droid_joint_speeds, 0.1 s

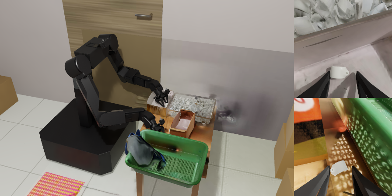R joints -31 11 53 -69 -27 -63 34, 551 -179 15, 74 -37 -57, -35 -92 15, 39. L joints 10 -22 -19 93 25 -1 -56, 458 197 16, 59 -22 -78, -34 -94 1, 44. Camera 911 -1466 1249, -28 78 -56, 94 34 0

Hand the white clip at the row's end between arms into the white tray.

[-0.01, 0.00, 0.00, 0.01, 0.00, 0.00, 0.00, 0.61, 0.00, 0.00, 0.00, 0.00, 0.00, 0.00, 0.00, 0.55]
